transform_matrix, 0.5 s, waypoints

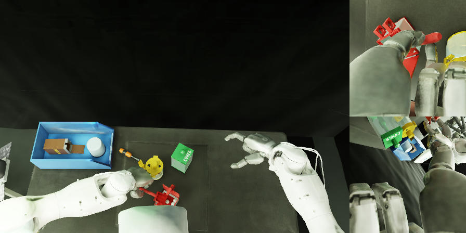R 474 -270 254, -8 64 -76, -99 -11 1, 93, tips -68 -41 197, -70 -152 196, -28 -80 96, -7 -84 89, 10 -90 78. L 368 77 98, -13 -2 -99, 91 -41 -11, 8, tips -39 85 189, -39 101 190, -26 77 97, -6 78 93, 13 85 83. Camera 68 -38 1311, 47 0 -88, 1 -100 1
right matrix: 0.081 -0.994 -0.076 0.474 -0.760 -0.111 0.641 -0.270 -0.645 0.006 -0.764 0.254; gripper: 0.093; thumb: -0.068 -0.041 0.197; index: -0.070 -0.152 0.196; middle: -0.028 -0.080 0.096; ring: -0.007 -0.084 0.089; little: 0.010 -0.090 0.078
left matrix: 0.402 0.906 -0.132 0.368 0.913 -0.408 -0.016 0.077 -0.068 -0.114 -0.991 0.098; gripper: 0.008; thumb: -0.039 0.085 0.189; index: -0.039 0.101 0.190; middle: -0.026 0.077 0.097; ring: -0.006 0.078 0.093; little: 0.013 0.085 0.083

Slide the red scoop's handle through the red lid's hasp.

right matrix: 0.080 -0.994 -0.075 0.474 -0.759 -0.110 0.641 -0.200 -0.646 0.006 -0.764 0.254; gripper: 0.057; thumb: -0.059 -0.062 0.199; index: -0.057 -0.129 0.198
left matrix: 0.387 0.896 -0.216 0.374 0.864 -0.434 -0.254 0.091 -0.322 -0.088 -0.943 0.090; gripper: 0.000
